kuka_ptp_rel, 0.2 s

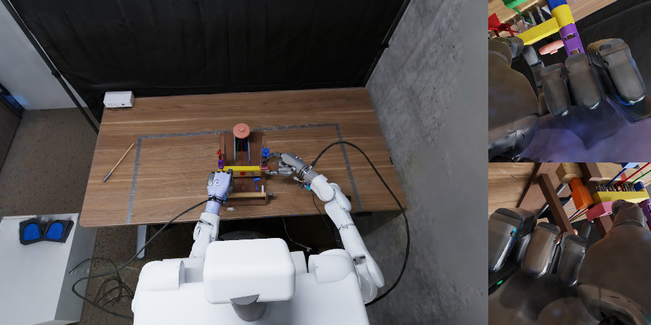R joints -65 -35 -5 -96 -12 21 21, 515 -120 126, 6 76 -64, -100 4 -5, 38, tips -64 -142 237, -60 -189 237, -27 -148 136, -6 -149 133, 15 -156 127. L joints 85 12 22 -123 94 11 2, 469 37 129, 59 -23 -77, 81 18 56, 1, tips -47 167 223, -47 174 223, -23 156 128, -5 159 123, 14 165 116. Camera -113 17 1304, 48 -2 -87, -4 -100 0

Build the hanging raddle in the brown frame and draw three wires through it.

R: PTP_REL {A1 -0.56, A2 -0.87, A3 1.27, A4 -0.86, A5 1.27, A6 -0.16, A7 0.92}
R: GRIP(40.8)
L: PTP_REL {A1 2.93, A2 2.71, A3 -3.97, A4 -4.53, A5 -4.09, A6 -1.29, A7 -3.72}
L: GRIP(4.8)
